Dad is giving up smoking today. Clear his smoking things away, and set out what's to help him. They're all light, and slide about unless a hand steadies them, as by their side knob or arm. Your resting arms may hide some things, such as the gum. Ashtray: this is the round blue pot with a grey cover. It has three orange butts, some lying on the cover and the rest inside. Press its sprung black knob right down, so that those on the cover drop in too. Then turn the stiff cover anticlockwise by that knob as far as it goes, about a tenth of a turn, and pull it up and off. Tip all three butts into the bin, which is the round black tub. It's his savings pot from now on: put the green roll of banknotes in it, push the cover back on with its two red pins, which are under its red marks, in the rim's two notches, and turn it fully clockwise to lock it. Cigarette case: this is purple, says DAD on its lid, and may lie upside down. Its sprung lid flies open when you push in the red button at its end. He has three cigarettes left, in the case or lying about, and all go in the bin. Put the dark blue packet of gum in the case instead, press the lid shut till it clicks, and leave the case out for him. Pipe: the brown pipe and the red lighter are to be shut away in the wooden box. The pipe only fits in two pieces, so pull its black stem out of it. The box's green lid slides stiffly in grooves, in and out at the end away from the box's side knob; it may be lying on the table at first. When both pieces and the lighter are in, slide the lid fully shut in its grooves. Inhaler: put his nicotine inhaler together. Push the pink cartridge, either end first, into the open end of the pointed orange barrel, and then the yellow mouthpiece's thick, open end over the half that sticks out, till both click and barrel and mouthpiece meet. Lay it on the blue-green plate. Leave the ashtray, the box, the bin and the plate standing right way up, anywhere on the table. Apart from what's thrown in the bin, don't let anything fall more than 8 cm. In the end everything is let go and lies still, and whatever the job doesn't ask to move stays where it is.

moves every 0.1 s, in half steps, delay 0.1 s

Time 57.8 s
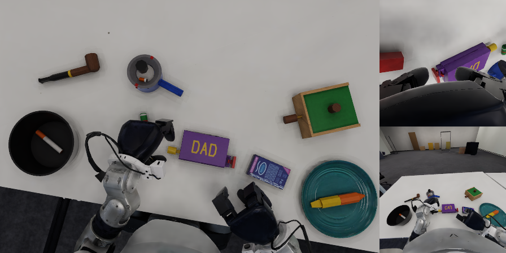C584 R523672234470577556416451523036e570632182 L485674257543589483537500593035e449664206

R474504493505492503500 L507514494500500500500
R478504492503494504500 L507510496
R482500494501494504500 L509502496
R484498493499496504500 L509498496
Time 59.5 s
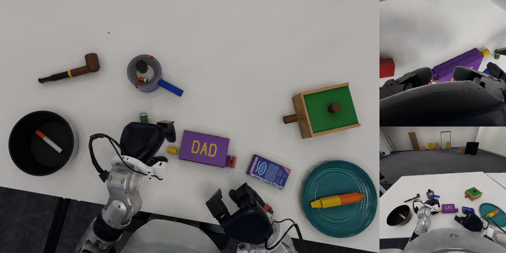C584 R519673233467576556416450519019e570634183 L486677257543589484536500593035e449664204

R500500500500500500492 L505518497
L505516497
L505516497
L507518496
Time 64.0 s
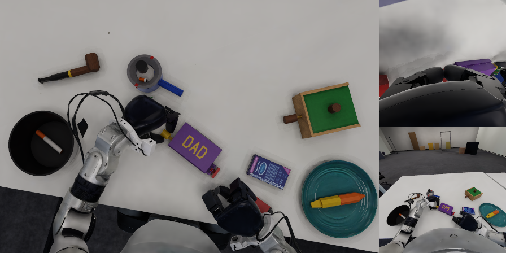C584 R517680235467576556416450519000e567641185 L484683266532588465573501569017e440658219

hold
hold
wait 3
R501508512502494500500
R501516522502488500500
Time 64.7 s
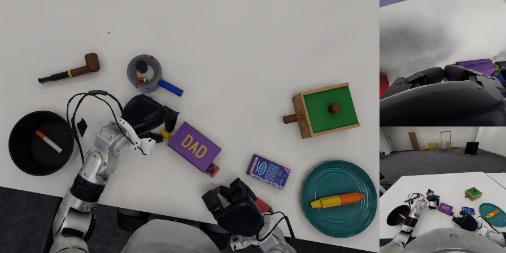C584 R517680235467576556416450518000e567641186 L483683267532588465572501569017e440658219

R499520525498486500500
R498518521496492501500
R495510517
R493504514
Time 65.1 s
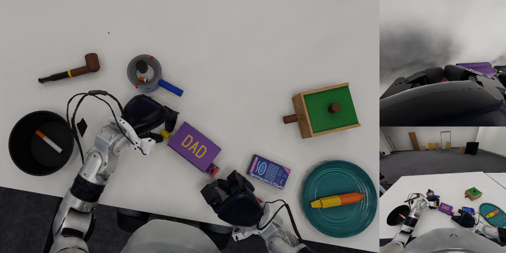C584 R516682239463575555414450511000e566643190 L483683267532588465572501569017e440658219

R493500514
R491500514
R491500514
R493498514
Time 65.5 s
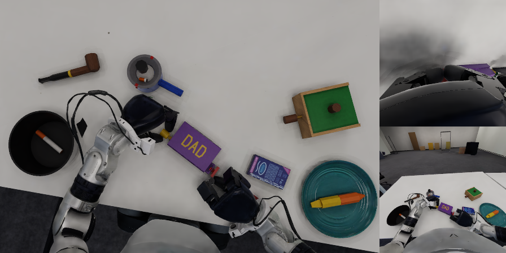C584 R513683240462575554414450511000e565645191 L483683267532588465572501570017e440658219

R497498513
R498498511
R500498510
R502498508
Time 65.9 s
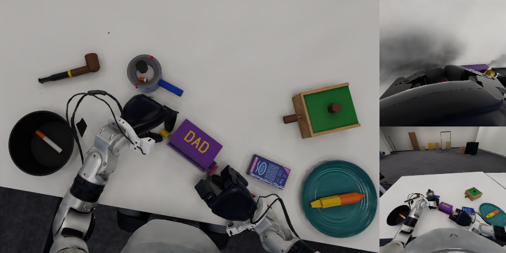C584 R512683241462575554414450511000e565645192 L483683267532588465572501570017e440658219

R504498507
R505498505
R514498499
R519498494
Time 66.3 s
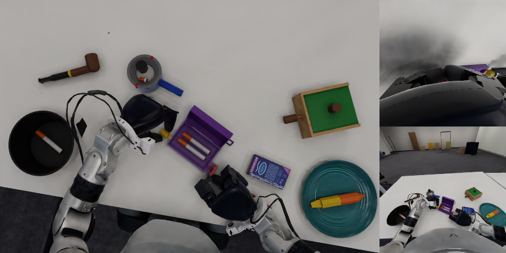C584 R512683241462575554414450511000e565645192 L483683267532588465572501570017e440658219

R519498494
R517496494
R517498492
R516498490
